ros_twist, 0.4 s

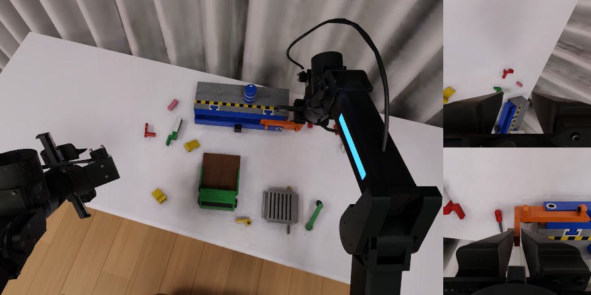R 551 -136 89, 27 3 -96, -10 99 0, 8. L 300 318 199, 71 7 -70, 63 38 67, 38. Camera 149 6 763, 38 7 -92, 20 -98 0

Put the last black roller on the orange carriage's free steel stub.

right_twist: {linear: {x: -0.004, y: 0.026, z: 0.000}, angular: {x: 0.00, y: 0.00, z: 0.00}}
right_gripper: {position: 0.000}
left_twist: {linear: {x: 0.000, y: 0.000, z: 0.000}, angular: {x: 0.00, y: 0.00, z: 0.00}}
left_gripper: {position: 0.037}
